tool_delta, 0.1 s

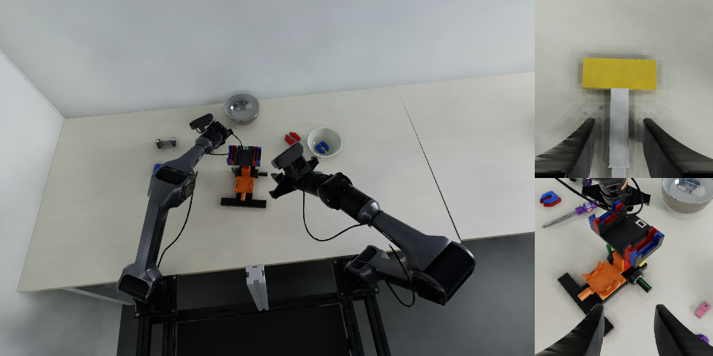R 27 762 427, -51 65 56, 74 1 67, 35. L -234 981 682, -26 87 42, 85 0 52, 35. Camera 998, -1 88 47, 100 1 0

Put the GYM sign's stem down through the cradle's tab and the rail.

R500500500500500500499 L500500500500500500499
